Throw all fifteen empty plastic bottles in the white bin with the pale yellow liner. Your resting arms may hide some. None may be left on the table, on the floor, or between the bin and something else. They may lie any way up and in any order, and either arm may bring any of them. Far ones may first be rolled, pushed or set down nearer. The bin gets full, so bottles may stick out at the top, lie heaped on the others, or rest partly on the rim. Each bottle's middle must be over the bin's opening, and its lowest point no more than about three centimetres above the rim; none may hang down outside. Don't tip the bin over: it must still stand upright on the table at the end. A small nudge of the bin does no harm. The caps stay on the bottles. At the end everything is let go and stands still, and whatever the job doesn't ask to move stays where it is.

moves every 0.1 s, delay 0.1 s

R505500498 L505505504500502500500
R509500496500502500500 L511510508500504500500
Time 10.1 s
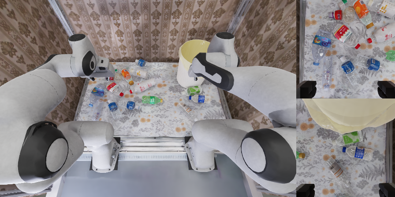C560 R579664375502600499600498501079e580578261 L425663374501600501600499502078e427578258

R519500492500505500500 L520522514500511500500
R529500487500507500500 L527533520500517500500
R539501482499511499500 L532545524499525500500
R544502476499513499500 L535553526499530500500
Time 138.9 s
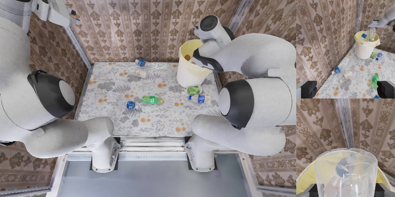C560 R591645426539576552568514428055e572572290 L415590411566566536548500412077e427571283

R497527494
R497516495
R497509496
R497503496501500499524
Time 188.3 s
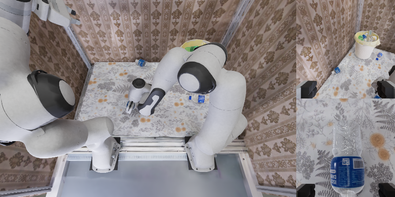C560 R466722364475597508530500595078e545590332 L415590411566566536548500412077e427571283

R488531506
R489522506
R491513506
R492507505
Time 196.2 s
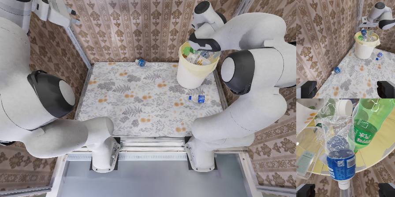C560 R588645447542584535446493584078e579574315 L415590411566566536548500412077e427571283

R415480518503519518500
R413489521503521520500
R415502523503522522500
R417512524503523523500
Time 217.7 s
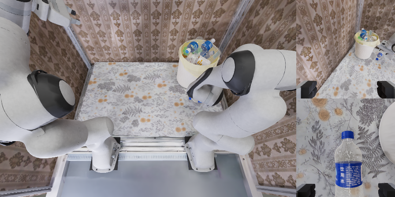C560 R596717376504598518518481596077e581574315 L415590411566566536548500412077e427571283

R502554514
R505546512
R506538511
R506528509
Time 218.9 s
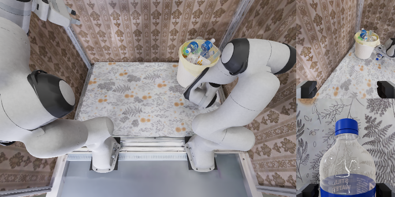C560 R596733380504599517518483597063e591585339 L415590411566566536548500412077e427571283

R498503502500502501491
R496503502500501501495
R496503501500501501495
R496503501500501501491
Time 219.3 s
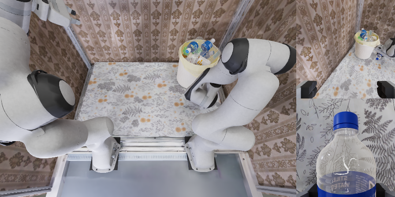C560 R597734380504598517518482597056e592586339 L415590411566566536548500412077e427571283

R495503501500501501495
R495503501500501501495
R495503501499501501495
R495503501499501501506
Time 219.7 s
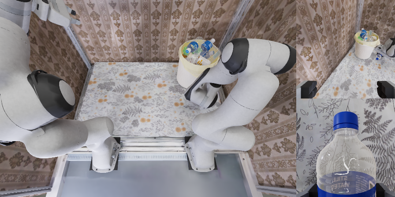C560 R597734380504598517518482597056e592586339 L415590411566566536548500412077e427571283

R495503501
R495503501
R495503501
R496493496
R496483490
R496464481499500501500
R497446472498499501500
R497423465498497501500
R499406460498496500500
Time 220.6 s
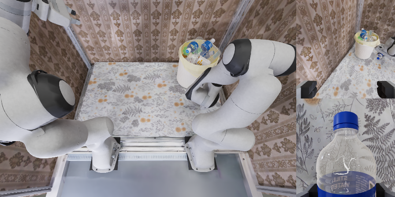C560 R597728378503599516518484597056e588581331 L415590411566566536548500412077e427571283

R499394461498495499500
R500388462498493498500e317536320
R505383466497492496500e322563336
R509377470497492494500e341580359
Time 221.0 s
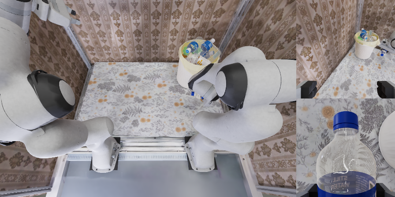C560 R594707374496599513515488598056e569573299 L415590411566566536548500412077e427571283

R511372483498492492500e371580391
R508368497500492491500e404570423
R503376511499493491500
R498396519497493494500
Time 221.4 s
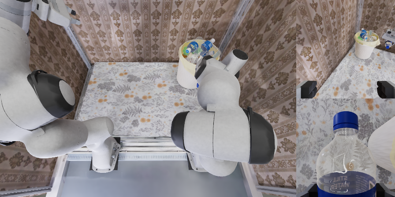C560 R595669375499599512504488599056e540586272 L415590411566566536548500412077e427571283

R496417531494494497500
R497428542492495500500
R497437554491495501500e539462547
R495442564490495502500e551458555
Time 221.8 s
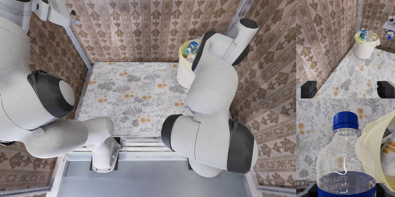C560 R593647384503599512496488599056e536588272 L415590411566566536548500412077e427571283

R493453575490496503500
R491460582490496503500
R492481586491496502500
R492498588491496502500
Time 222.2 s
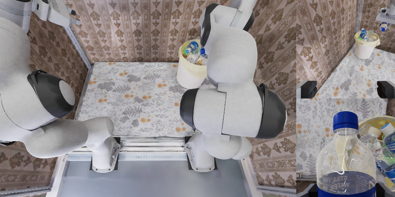C560 R592632405502600509489492599056e550578288 L415590411566566536548500412077e427571283

R494522573492497503500e586485568
R495538561493498503500
R496545543495499503500
R494547529496499502500
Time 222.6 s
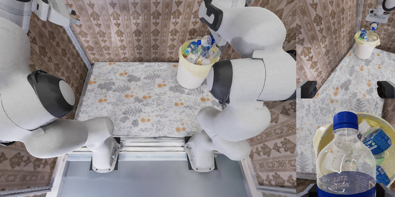C560 R591638426501600503485497599056e570573306 L415590411566566536548500412077e427571283

R492538517497500500500
R490529508497500498500
R490518502498501497500
R490511499498501497500
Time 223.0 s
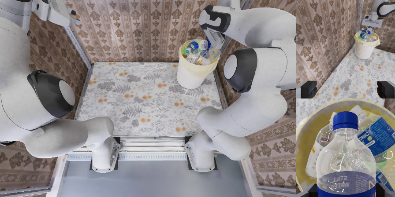C560 R592650433497600501483498599056e583574315 L415590411566566536548500412077e427571283

R491506496498501496523
R491505495498501496523
R491504494498501496516
R492503494498501496500
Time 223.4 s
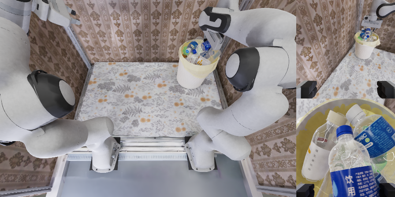C560 R592651434497600502483498598080e584574316 L415590411566566536548500412077e427571283

R492503494498501496500
R492503494498501496500
R493503494498501497500
R496502495498501497500
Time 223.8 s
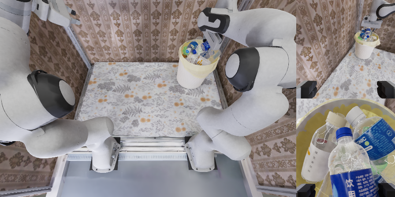C560 R590652434498600501483499599077e584574316 L415590411566566536548500412077e427571283

R499500495
R502499496
R502498496
R502498497
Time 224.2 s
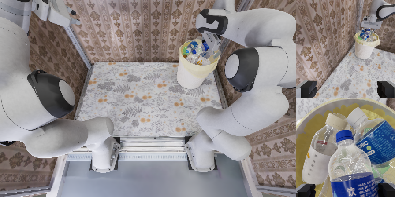C560 R589653433500600500484500599077e583574316 L415590411566566536548500412077e427571283

R502498497
R502499498
R502499498
R502500499
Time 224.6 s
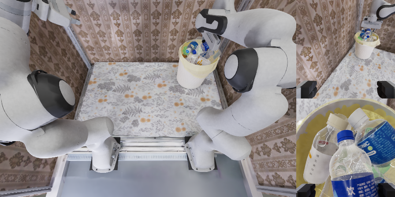C560 R589652433501600500484500599077e583574315 L415590411566566536548500412077e427571283

hold
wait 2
R501492497500501501500
R501483493500502501500
R503468483500507501500
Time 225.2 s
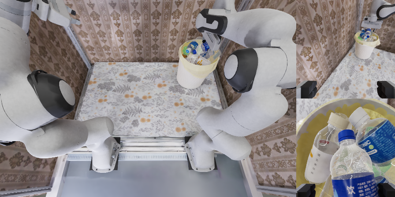C560 R590652432501600499484501599077e582574315 L415590411566566536548500412077e427571283

R503455474501512501500
R508445460501517500500
R511441448501520500500
R517453434502516499500
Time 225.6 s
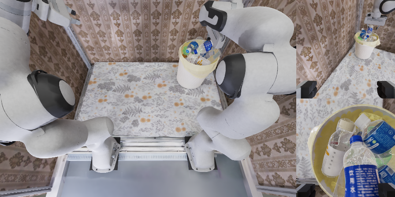C560 R592641425500600498497502600077e573573308 L415590411566566536548500412077e427571283

R521468425503511499500
R523489425503505499500e446511446
R522504429e457513450
R517513441503498501500
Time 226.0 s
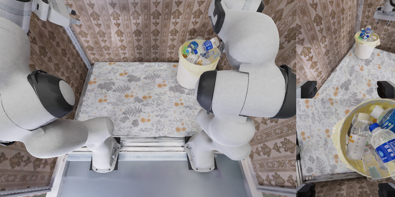C560 R603630402502600497512502599077e557575293 L415590411566566536548500412077e427571283

R512517452503497502500
R507516466503497502500
R505513477503496502500
R501509487504496501500
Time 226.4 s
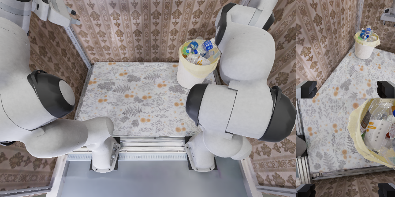C560 R608635388501600496513504599077e550577285 L415590411566566536548500412077e427571283

R500506494504496501500
R498504501505496501500
R497502504505496501500
R496501506505496501500
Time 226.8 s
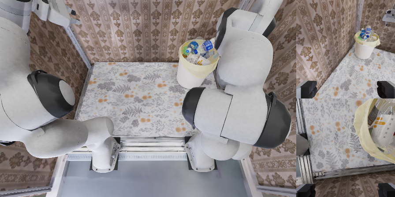C560 R609636385502600496513504599077e548578283 L415590411566566536548500412077e427571283

R496501507505496502500
R496500508505496502500
R497500508504496502500
R497500506503497501500
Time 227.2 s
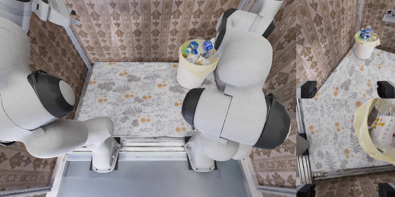C560 R608636385501600497512502599077e548579283 L415590411566566536548500412077e427571283

R498501504
R499501502
hold
hold
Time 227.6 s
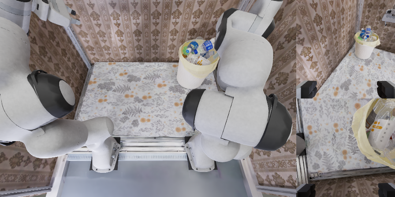C560 R608636386500600500509500600077e548578282 L415590411566566536548500412077e427571283

hold
hold
hold
hold
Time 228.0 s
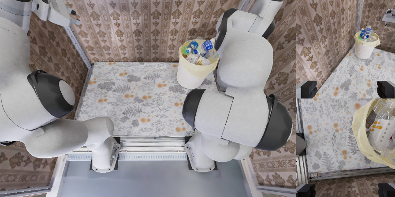C560 R608636386500600500509500600077e548578282 L415590411566566536548500412077e427571283

hold
hold
hold
hold
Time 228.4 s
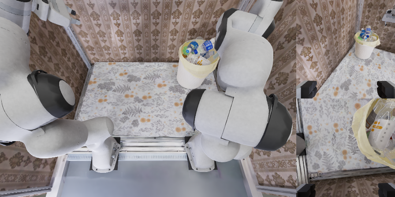C560 R608636386500600500509500600077e548578282 L415590411566566536548500412077e427571283

hold
hold
hold
hold
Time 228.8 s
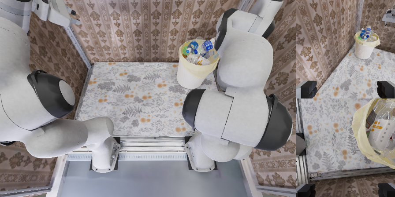C560 R608636386500600500509500600077e548578282 L415590411566566536548500412077e427571283

done
